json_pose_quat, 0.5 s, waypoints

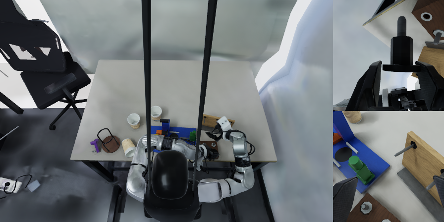R 328 -211 149, 61 55 -58, 66 -75 -2, 82. L 201 -204 145, 24 -75 -62, 69 58 -43, 39. Camera -117 3 1061, 51 3 -86, 3 -100 -2
{"right": {"position": [0.328, -0.211, 0.149], "rotation": [0.170, -0.833, -0.309, -0.427], "gripper": 0.082}, "left": {"position": [0.201, -0.204, 0.145], "rotation": [0.264, 0.296, 0.850, -0.347], "gripper": 0.039}}

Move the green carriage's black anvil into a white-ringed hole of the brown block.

{"right": {"position": [0.328, -0.211, 0.148], "rotation": [0.170, -0.832, -0.309, -0.427]}, "left": {"position": [0.228, -0.228, 0.122], "rotation": [0.355, 0.462, 0.768, -0.266], "gripper": 0.027}}
